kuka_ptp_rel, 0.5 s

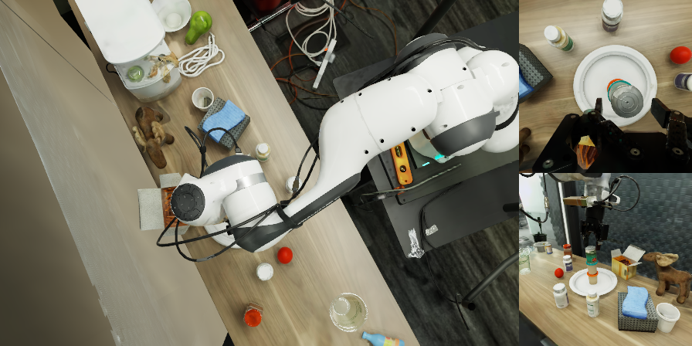R joints 1 26 3 -89 -1 103 4, 624 38 178, -21 0 -98, 2 100 0, 65. Camera 592 142 1321, -4 -14 -99, -95 32 0

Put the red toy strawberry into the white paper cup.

PTP_REL {A1 3.65, A2 -10.62, A3 1.45, A4 -13.76, A5 -0.16, A6 10.32, A7 2.05}
GRIP(65.4)
